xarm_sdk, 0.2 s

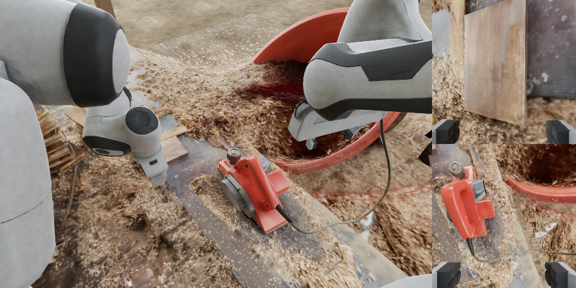R 345 -221 306, 0 0 -100, 27 -96 0, 76. L 514 244 71, 37 21 -90, -79 -44 -43, 78. Camera -60 25 725, 69 0 -72, -4 -100 -3
right.set_servo_cartesian([345.2, -220.6, 306.2, 180.0, -0.1, 15.4])
right.set_gripper_position(831)
left.set_servo_cartesian([513.8, 244.5, 71.1, -154.7, 0.0, -60.7])
left.set_gripper_position(850)

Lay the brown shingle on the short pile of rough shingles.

right.set_servo_cartesian([345.1, -220.6, 306.2, 180.0, -0.2, 15.4])
right.set_gripper_position(849)
left.set_servo_cartesian([519.2, 241.4, 48.1, -154.2, 0.0, -60.7])
